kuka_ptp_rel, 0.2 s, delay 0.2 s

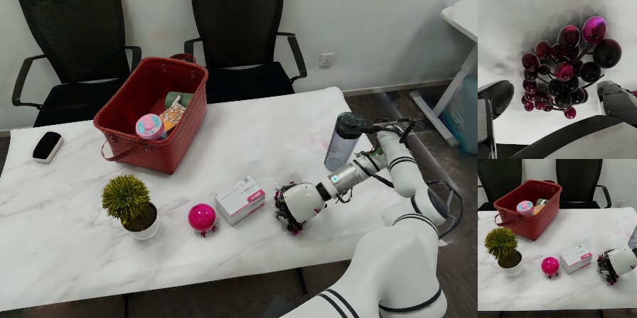R joints 33 -36 -100 34 104 -111 -159, 221 -262 27, 47 -33 -82, 57 82 0, 88, tips 47 31 151, 47 147 164, 17 89 88, 0 92 82, -18 95 79. Camera 117 220 849, 31 -53 -79, -86 -51 0

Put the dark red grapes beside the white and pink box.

PTP_REL {A1 0.34, A2 -0.48, A3 -0.39, A4 -1.14, A5 -0.53, A6 0.20, A7 -0.98}
GRIP(92.9)
